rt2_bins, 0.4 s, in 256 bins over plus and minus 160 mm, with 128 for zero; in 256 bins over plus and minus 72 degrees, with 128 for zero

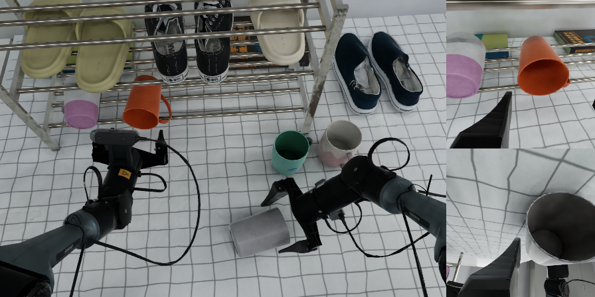R 231 -79 65, -14 63 -77, -95 -29 -6, 99. L 418 215 134, 92 -6 -39, -7 -100 -2, 99. Camera 8 31 837, 47 0 -88, -2 -100 -1

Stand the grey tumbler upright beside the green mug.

0 126 136 113 128 128 128 104 128 128 128 128 128 128 0
